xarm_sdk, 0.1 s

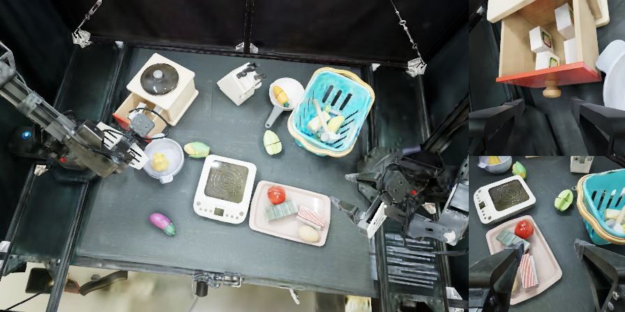R -92 -258 192, 49 71 -50, 82 -57 -1, 60. L 31 317 89, 67 18 -72, -37 -76 -54, 49. Camera -299 -10 877, 36 2 -93, 9 -100 2
right.set_servo_cartesian([-92.1, -258.5, 192.2, -178.5, -59.8, 54.0])
right.set_gripper_position(840)
left.set_servo_cartesian([31.4, 317.3, 89.1, -143.4, -26.1, -44.1])
left.set_gripper_position(681)

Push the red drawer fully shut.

right.set_servo_cartesian([-92.0, -258.5, 192.0, -178.6, -59.8, 54.1])
right.set_gripper_position(850)
left.set_servo_cartesian([35.5, 319.4, 87.1, -142.8, -26.3, -43.8])
left.set_gripper_position(680)
